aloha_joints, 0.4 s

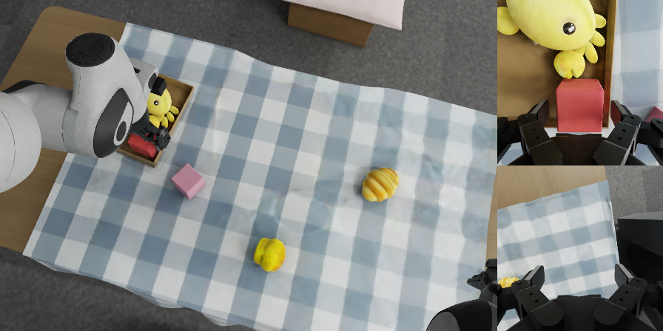R joints -8 -29 -6 -157 -4 128 48, 349 -338 244, 0 0 -100, -97 24 0, 85. L joints 3 28 -1 -122 1 150 -34, 570 272 47, 0 0 -100, -16 -99 0, 72. Camera 267 -35 903, 33 8 -94, 24 -97 0
[0.051, 0.486, -0.012, -2.135, 0.011, 2.620, -0.590, 0.85, -0.143, -0.503, -0.109, -2.741, -0.067, 2.237, 0.835, 1.00]

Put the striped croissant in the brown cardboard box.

[0.048, 0.404, -0.015, -2.164, 0.010, 2.567, -0.594, 0.89, -0.143, -0.503, -0.109, -2.741, -0.067, 2.237, 0.835, 1.00]
